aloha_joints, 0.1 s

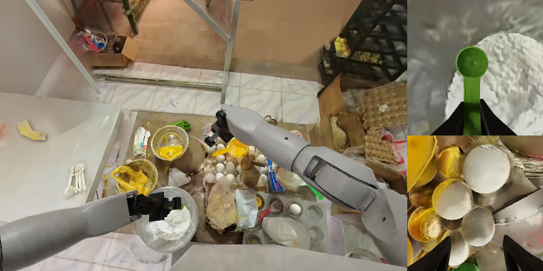R joints -38 -14 68 55 48 3 66, 574 -24 74, 1 1 -100, 72 69 1, 53. L joints 20 61 -83 -101 12 20 19, 253 212 61, 4 -39 -92, -100 -10 0, 16. Torso joints -186. Base. Head 0 64. Camera 161 62 952, 43 0 -90, 0 -100 0
[0.342, 1.068, -1.448, -1.755, 0.205, 0.354, 0.325, 0.18, -0.662, -0.252, 1.182, 0.960, 0.830, 0.056, 1.149, 0.59, -0.186, 0.000, 0.000, 0.000, 0.000, 1.123]

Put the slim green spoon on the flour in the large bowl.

[0.338, 1.047, -1.452, -1.723, 0.201, 0.337, 0.322, 0.12, -0.659, -0.238, 1.185, 0.927, 0.834, 0.066, 1.126, 0.60, -0.186, 0.000, 0.000, -0.001, 0.000, 1.123]
